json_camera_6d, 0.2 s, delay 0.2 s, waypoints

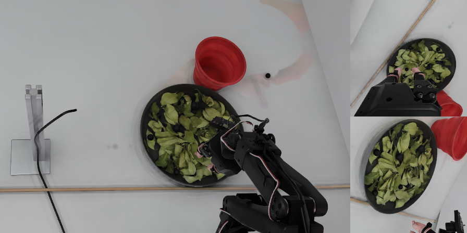R 54 74 690, -30 29 91, -63 -77 3, 20. Camera 753, 27 -40 -87
{"arm": {"position": [0.054, 0.074, 0.690], "rotation": [-0.715, 0.565, -0.412, -0.632, -0.774, 0.035], "gripper": 0.020}}

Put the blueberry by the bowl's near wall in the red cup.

{"arm": {"position": [0.030, 0.084, 0.735], "rotation": [-0.609, 0.631, -0.481, -0.734, -0.678, 0.040], "gripper": 0.019}}
